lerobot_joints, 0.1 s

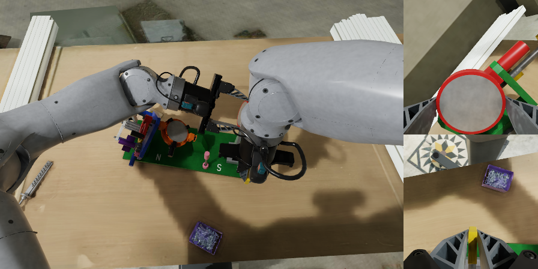R joints 67 -74 -62 -117 49 -39 55, 254 -95 237, -26 6 -97, 20 98 0, 8. L joints -5 -56 21 -84 -48 -41 -34, 411 -102 255, -18 -95 -26, -65 31 -69, 65. Camera 101 15 757, 46 -2 -89, -5 -100 0
{"right_j1.pos": 67.2, "right_j2.pos": -73.5, "right_j3.pos": -62.1, "right_j4.pos": -117.5, "right_j5.pos": 49.0, "right_j6.pos": -38.5, "right_j7.pos": 54.8, "right_grip.pos": 9, "left_j1.pos": -4.7, "left_j2.pos": -55.8, "left_j3.pos": 21.1, "left_j4.pos": -83.7, "left_j5.pos": -47.8, "left_j6.pos": -40.6, "left_j7.pos": -34.2, "left_grip.pos": 79}

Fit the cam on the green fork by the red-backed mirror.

{"right_j1.pos": 66.3, "right_j2.pos": -72.9, "right_j3.pos": -61.9, "right_j4.pos": -116.6, "right_j5.pos": 48.7, "right_j6.pos": -38.4, "right_j7.pos": 55.7, "right_grip.pos": 0, "left_j1.pos": -4.7, "left_j2.pos": -55.8, "left_j3.pos": 21.1, "left_j4.pos": -83.7, "left_j5.pos": -47.8, "left_j6.pos": -40.6, "left_j7.pos": -34.2, "left_grip.pos": 30}
